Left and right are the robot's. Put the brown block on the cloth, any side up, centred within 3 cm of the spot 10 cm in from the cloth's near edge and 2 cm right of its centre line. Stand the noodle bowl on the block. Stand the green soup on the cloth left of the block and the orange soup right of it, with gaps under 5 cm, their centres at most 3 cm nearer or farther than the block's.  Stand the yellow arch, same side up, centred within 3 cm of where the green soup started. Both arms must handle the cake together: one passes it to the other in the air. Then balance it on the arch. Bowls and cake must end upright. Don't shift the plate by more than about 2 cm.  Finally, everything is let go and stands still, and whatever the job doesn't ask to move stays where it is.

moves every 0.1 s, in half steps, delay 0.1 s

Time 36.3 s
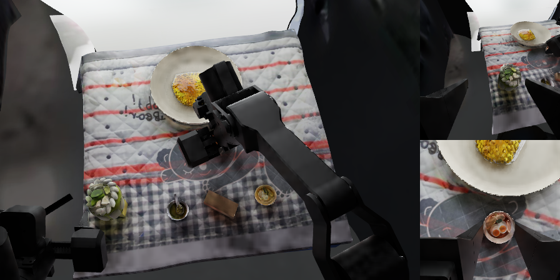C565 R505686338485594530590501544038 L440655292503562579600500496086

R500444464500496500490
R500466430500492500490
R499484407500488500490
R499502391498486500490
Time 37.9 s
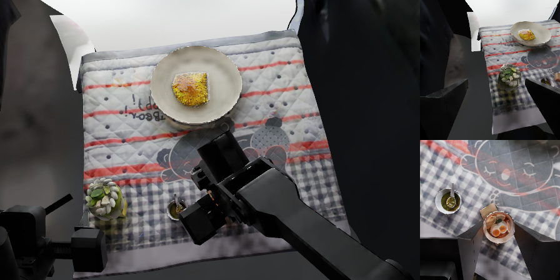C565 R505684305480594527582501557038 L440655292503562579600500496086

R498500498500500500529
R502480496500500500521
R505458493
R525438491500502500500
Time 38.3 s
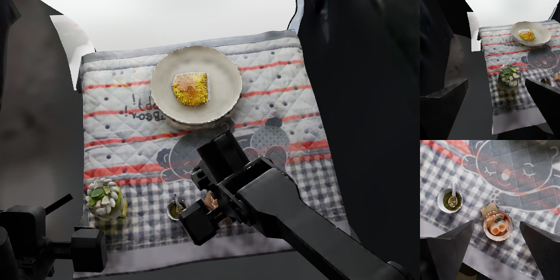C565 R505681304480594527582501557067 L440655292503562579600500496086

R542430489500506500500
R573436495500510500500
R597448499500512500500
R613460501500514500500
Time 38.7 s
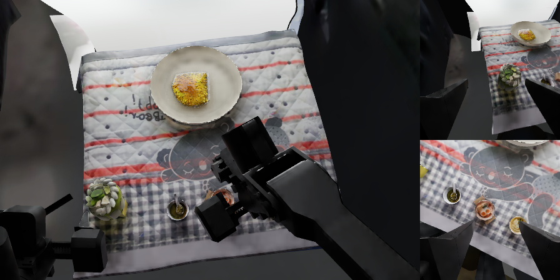C565 R522667303483594529586500550066 L440656292503562579600500496086

R613466501500516500500
R586474502500512500500
R560482501500508500500
R528490499
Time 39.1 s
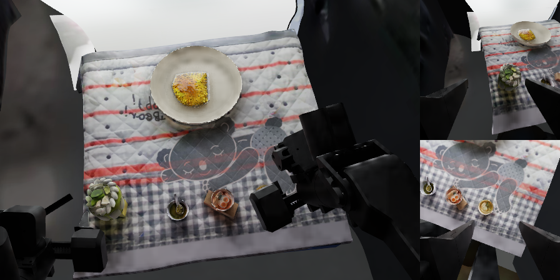C565 R536662304485594530590501544066 L440656292503562579600500496086

R510496499
hold
hold
hold
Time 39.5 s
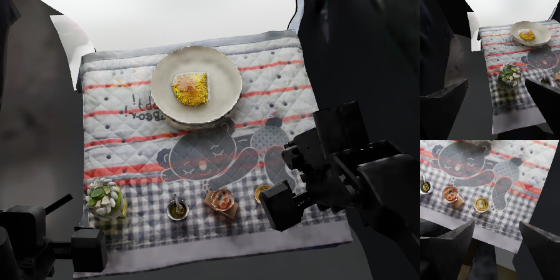C565 R538662304485594530590500544066 L440656292503562579600500496086

hold
hold
hold
hold
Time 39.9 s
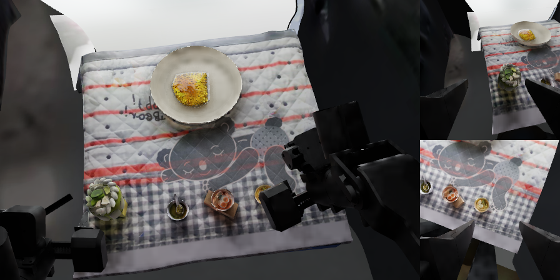C565 R538662304485594530590501544066 L440655292503562579600500496086

hold
hold
hold
hold
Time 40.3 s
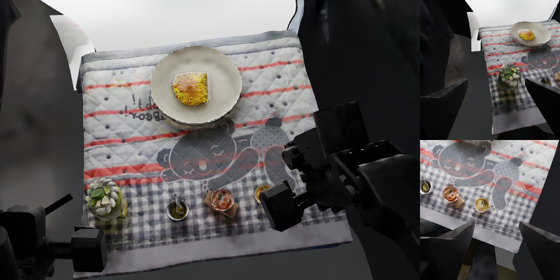C565 R538662304485594530590501544066 L440655292503562579600500496086

hold
hold
hold
hold
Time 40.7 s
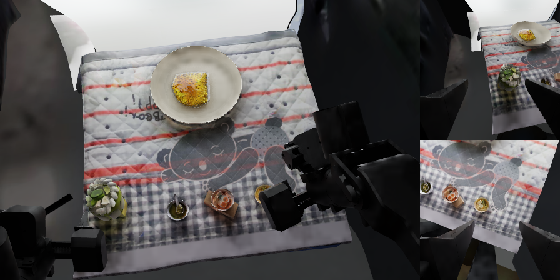C565 R538662304485594530590501544066 L440655292503562579600500496086

done
